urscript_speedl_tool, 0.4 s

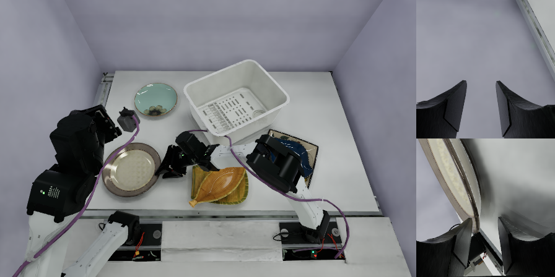R -176 838 332, -81 58 6, 57 82 -7, 35. L -326 493 343, -28 32 90, 24 94 -26, 42. Camera 863, 0 87 50, 100 0 0

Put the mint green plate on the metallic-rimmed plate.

speedl(in_tool([-0.122, -0.003, -0.223, -0.76, 0.01, -0.21]), a=5) # right
rq_move(158) # right
speedl(in_tool([0.129, 0.149, 0.301, -0.46, 0.31, 0.35]), a=5) # left
rq_move(142) # left
